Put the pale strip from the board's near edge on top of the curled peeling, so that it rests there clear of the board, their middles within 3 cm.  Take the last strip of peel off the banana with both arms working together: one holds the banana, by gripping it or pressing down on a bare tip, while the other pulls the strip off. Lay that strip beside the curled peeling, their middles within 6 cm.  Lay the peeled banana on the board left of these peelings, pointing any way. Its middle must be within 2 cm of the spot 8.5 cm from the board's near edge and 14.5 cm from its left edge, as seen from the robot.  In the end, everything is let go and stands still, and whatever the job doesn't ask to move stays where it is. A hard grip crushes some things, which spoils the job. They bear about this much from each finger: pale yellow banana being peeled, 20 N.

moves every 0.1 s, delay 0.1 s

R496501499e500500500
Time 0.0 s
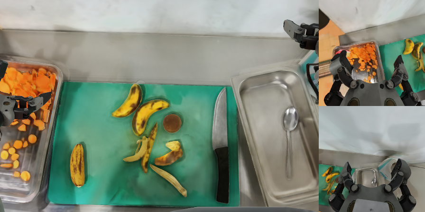C573 R573673347492558581600501509121e595685239 L426702325525561575595498470121e434695209

R483504497499497499500e500499502
R465509494497492498500e499498503
R448514489495489498500e499497505
R436519482494486498500e498497506
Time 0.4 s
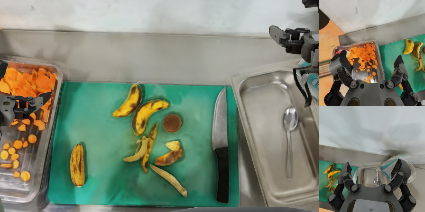C573 R561677345486562577598501517121e595685240 L426702325525561575595498470121e434695209

R428525473493484496500e498497507
R425531464491483495500e498496507
R424537455490481494500e498495508
R429541447489481493500e499495508
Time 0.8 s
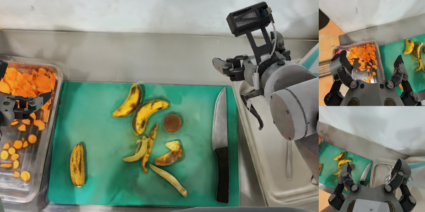C573 R531690332473572564592499540121e594683242 L426702325525561575595498470121e434695209

R437546438488481492500e499495508
R447547433488482491500e499495507
R459548430487483490500e500495506
R470545430488484490500e500495506
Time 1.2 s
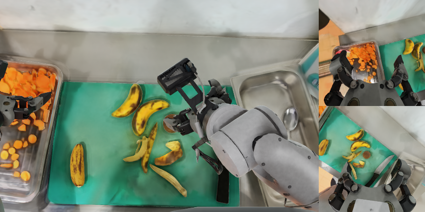C573 R509709305469585542579499561121e593682245 L426702325525561575595498470121e434695209

R480541434489486491500e501496505
R489536441490488491500e501496504
R496530451492491492500e501497504
R499521463494493494500e501497503
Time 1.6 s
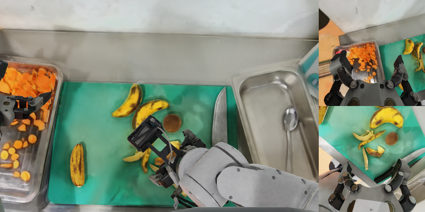C573 R503725279474594522567500574121e593680247 L426702325525561575595498470121e434695209

R501512478497496496500e501498501
R501504492e501499500
hold
hold
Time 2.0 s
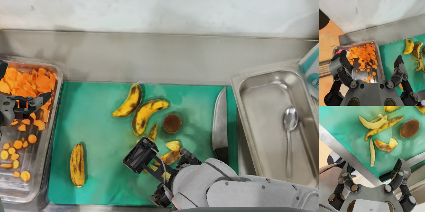C573 R503727275476595520565500576121e593680248 L426702325525561575595498470121e434695209

hold
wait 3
R501504501500500500475
R501509501500500500475
R501513500499500500460
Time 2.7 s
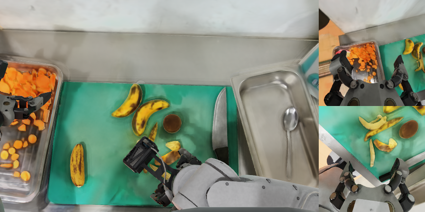C573 R504728276476595521565500576095e594678248 L426702325525561575595498470121e433695208

R501514499499500500473e506489509 Le491498496
R501513499499500500460e507485512 Le489498495
R504512504501499499472
R503512503500500499470
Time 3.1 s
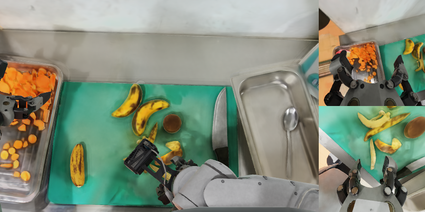C573 R503733276475595520565500576052e595676250 L425702325525561575595498470121e431695208

R502514500499500499483e502494505
R500513499499500500487e502492507
R502510502501500499495 Le490498496
R502505502501500500465 Le491498496
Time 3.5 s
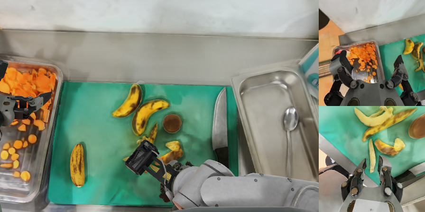C573 R504737276476595520565501576033e596675251 L426702325525561575595497470121e431695208

R501503500500500500467
R500501499499500500479
R499501499499500500486
R499501499500500500486
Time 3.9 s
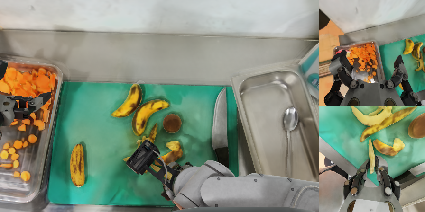C573 R504737276476595520565500576015e596675251 L426702325525561575595498470121e429694207

R499501499500500500486
R500490500 L505505491494498501492
R500480500 L511509482488496501492
R499478507501496501490e503480515 L516510478486495502486
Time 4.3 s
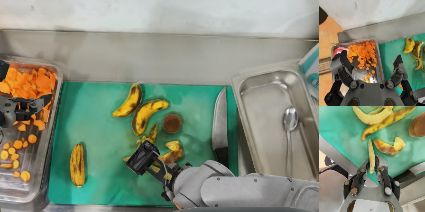C573 R504734275476595519565501576015e596673252 L427705321522568570596496474114e429694206

R499484512501491501490e504477517 L517511478486495502490e489497494
R502490516502486499490 L517511477486495501485e482495494
R503495515501484499490 L515512475485496503490
R503498515500483500490 L516511476485495503485
